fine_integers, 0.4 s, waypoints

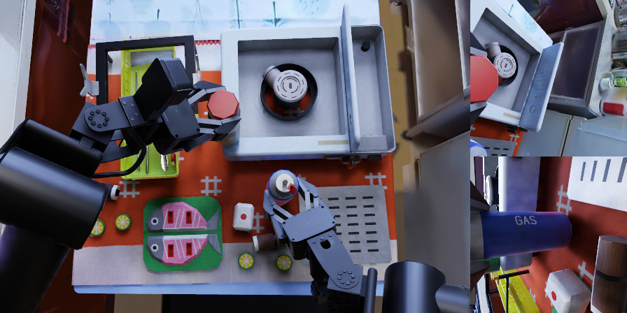R 300 -61 128, 73 35 -58, -38 92 7, 53. L 417 43 256, 37 -74 -57, -90 -45 0, 46. Camera 230 11 843, 19 2 -98, 1 -100 -2
30021,-6114,12818,-3921,21751,2959,5350,41680,4327,25628,20568,-12728,10757,4591

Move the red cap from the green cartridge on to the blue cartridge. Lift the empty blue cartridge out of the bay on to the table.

29981,-6065,11627,-3899,21767,2967,1319,41696,4343,25616,20569,-12763,10740,51
